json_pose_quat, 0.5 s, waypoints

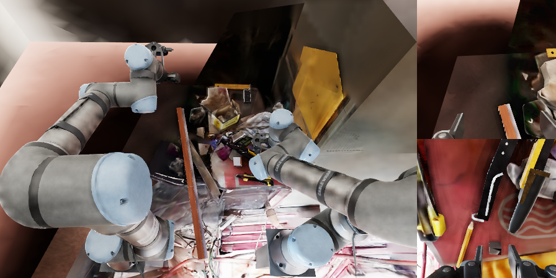R 361 -293 30, -4 -17 -98, 99 -13 -2, 32. L 618 194 251, 53 -5 -85, -5 -100 3, 87. Camera -84 -8 960, 51 1 -86, 2 -100 0
{"right": {"position": [0.361, -0.293, 0.030], "rotation": [0.050, 0.749, 0.657, -0.073], "gripper": 0.032}, "left": {"position": [0.618, 0.194, 0.251], "rotation": [0.020, 0.961, -0.022, 0.274], "gripper": 0.087}}

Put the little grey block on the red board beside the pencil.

{"right": {"position": [0.348, -0.246, 0.112], "rotation": [0.054, 0.779, 0.620, -0.069], "gripper": 0.088}, "left": {"position": [0.617, 0.195, 0.251], "rotation": [0.019, 0.961, -0.022, 0.274]}}
